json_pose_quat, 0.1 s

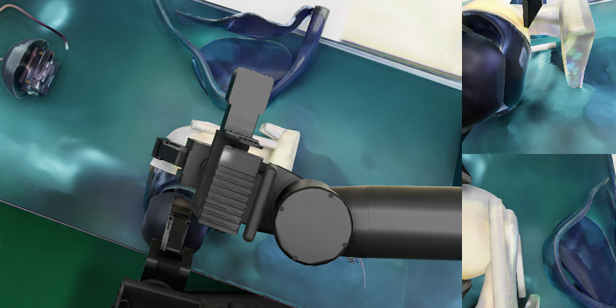R 331 103 102, 32 21 -92, -26 -92 -30, 95. L 240 139 87, 69 -6 -72, -67 31 -68, 86. Camera 175 61 920, 19 0 -98, -1 -100 0
{"right": {"position": [0.331, 0.103, 0.102], "rotation": [0.131, -0.969, 0.152, -0.143], "gripper": 0.095}, "left": {"position": [0.240, 0.139, 0.087], "rotation": [0.286, -0.535, 0.757, -0.244], "gripper": 0.086}}

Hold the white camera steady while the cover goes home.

{"right": {"position": [0.329, 0.102, 0.100], "rotation": [0.128, -0.970, 0.151, -0.141], "gripper": 0.054}, "left": {"position": [0.247, 0.139, 0.082], "rotation": [0.288, -0.535, 0.756, -0.245], "gripper": 0.045}}
